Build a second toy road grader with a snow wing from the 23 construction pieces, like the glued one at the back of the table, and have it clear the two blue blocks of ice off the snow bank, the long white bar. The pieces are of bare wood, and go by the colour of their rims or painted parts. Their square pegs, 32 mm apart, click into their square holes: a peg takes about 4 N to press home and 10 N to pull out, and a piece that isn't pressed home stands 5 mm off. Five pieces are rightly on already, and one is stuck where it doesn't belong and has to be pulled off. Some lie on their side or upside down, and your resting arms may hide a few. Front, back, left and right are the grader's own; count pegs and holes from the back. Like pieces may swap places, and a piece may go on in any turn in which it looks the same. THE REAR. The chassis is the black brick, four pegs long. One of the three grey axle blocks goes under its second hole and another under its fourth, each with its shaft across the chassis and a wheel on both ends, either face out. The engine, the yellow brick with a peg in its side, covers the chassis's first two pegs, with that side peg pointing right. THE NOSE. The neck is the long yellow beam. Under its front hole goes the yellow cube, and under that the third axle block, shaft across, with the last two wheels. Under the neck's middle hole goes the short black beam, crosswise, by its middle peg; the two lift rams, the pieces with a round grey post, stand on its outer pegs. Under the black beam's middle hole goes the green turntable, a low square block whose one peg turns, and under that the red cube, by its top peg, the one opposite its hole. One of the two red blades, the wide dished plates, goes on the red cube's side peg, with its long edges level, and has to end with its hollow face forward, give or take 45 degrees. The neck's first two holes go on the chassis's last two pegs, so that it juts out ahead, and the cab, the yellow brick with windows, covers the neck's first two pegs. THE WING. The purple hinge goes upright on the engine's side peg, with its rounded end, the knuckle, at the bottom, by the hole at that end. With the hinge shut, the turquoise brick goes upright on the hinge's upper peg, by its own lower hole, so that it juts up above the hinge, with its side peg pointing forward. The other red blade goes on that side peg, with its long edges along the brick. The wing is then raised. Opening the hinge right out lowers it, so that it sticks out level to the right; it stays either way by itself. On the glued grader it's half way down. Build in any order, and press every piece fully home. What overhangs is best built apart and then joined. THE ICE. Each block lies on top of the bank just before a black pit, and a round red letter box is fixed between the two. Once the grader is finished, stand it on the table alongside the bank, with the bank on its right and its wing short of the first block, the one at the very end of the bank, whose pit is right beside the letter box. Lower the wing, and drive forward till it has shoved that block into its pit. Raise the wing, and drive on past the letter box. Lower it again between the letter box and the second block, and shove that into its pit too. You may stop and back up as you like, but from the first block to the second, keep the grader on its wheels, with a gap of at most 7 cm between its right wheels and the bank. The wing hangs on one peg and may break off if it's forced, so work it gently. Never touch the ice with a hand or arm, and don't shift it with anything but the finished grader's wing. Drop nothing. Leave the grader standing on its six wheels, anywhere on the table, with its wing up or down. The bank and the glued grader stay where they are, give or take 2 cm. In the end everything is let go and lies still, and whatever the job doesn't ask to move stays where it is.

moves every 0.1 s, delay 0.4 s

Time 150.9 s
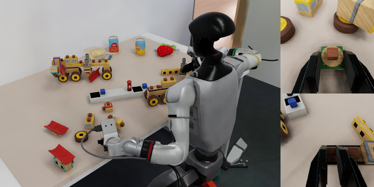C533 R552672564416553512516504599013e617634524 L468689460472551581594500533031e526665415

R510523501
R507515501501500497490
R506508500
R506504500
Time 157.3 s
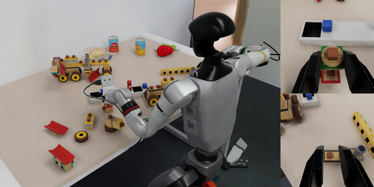C533 R568667562413550503503500600022e622628519 L463675515476551582596499529031e502665450

L500497503
L500498502
L500498501
hold
hold
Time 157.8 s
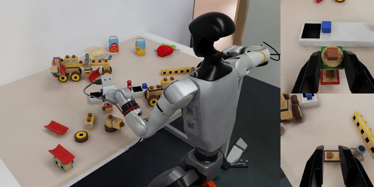C533 R568667562413550503503500600022e622628519 L464674516476551583596499528031e502665450

L501503494
L502505487
L502505485499500501490
L501502488
L500502493
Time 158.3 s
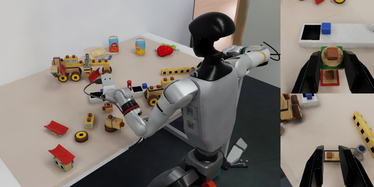C533 R568667562413550503503500600022e622628519 L464674516476550583596500527031e502665449

L499503496
L499503498
L499504498
L499505498
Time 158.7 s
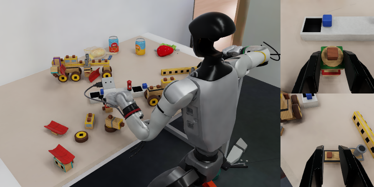C533 R569667562413550503503500600022e622628519 L464676512476551582596501528031e504666446

L500504498
L500503498
L500502498
L500502499
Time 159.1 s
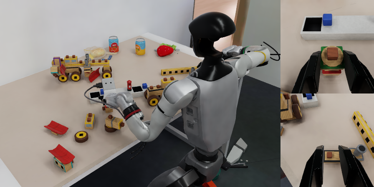C533 R569667562413550503503500600022e622628519 L464676512475551583596502528031e504667446

L500502499
L500502499
hold
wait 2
L500501499
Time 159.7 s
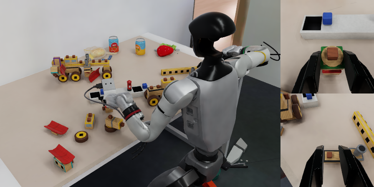C533 R569667562413550503503500600022e622628519 L464677512476551583596501528031e504667446

L500502498
L500503498
L500502499
L500502500
hold
L500503500
L500503500
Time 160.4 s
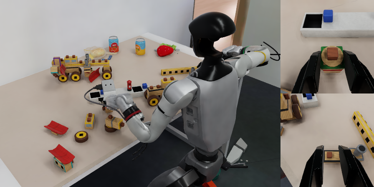C533 R569667562413550503503500600022e622628519 L464678511475551582596501528031e505667445

L500504500
L500503500
L500502500
hold
